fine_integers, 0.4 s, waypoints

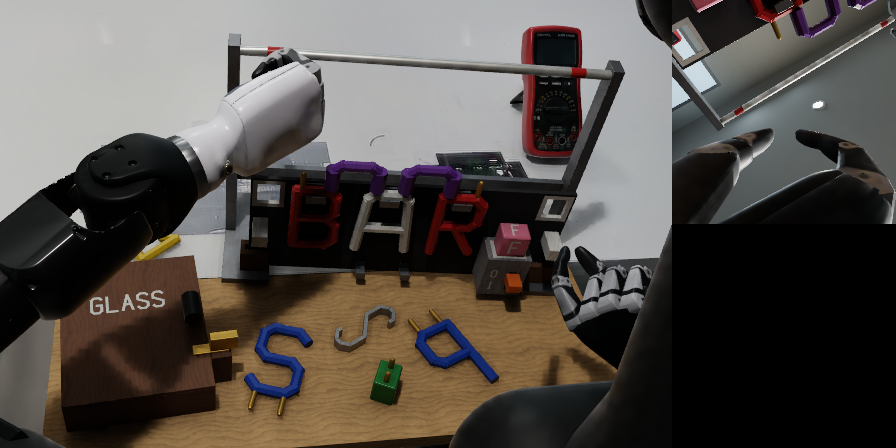R 366 -144 193, 95 23 21, -29 88 38, 16, tips -6 92 167, -6 134 176, -16 96 119, -34 97 119, -51 98 109. L 541 115 255, 99 -10 -11, -8 -98 17, 11, tips -13 100 168, -14 139 175, 1 103 122, 22 107 121, 38 110 118. Camera -115 202 719, 70 -17 -70, -14 -98 10
36637,-14410,19255,1113,13778,5283,1585,-552,9182,16731,-576,13396,17581,-1629,9649,11912,-3388,9724,11870,-5070,9755,10859,54093,11465,25492,22135,787,19565,1072,-1320,9959,16807,-1419,13876,17504,113,10333,12168,2184,10670,12077,3764,10959,11761

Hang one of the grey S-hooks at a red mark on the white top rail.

36637,-14410,19255,1104,13789,5274,2024,-553,9217,16718,-575,13352,17568,-1629,9649,11911,-3388,9724,11870,-5070,9755,10859,55355,12024,26270,21613,-807,21800,0,-1321,9932,16816,-1419,13880,17505,113,10333,12168,2184,10670,12077,3764,10959,11761
